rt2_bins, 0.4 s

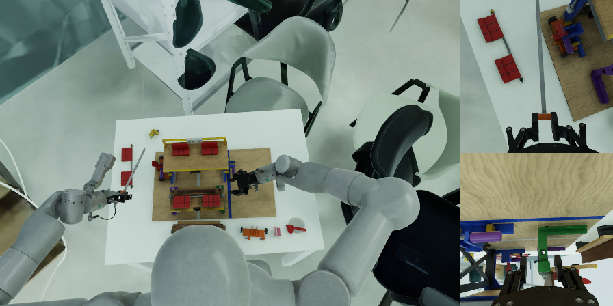R 406 -68 79, 2 71 -71, -100 3 -1, 37. L 386 319 143, 39 -24 -89, -31 -94 11, 17. Camera 18 -35 1278, 40 -2 -92, -7 -100 -1

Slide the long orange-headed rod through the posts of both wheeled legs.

0 127 136 123 128 128 129 118 141 142 135 128 118 78 255
